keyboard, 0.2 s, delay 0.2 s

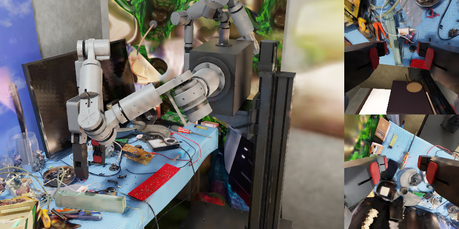R 85 689 2096, 0 100 -2, -1 -2 -100, 106. L -307 715 1377, 1 100 -2, 37 1 93, 106. Camera 866, 0 34 94, 100 0 0

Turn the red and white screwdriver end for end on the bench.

R> a4 f10 s3 e3
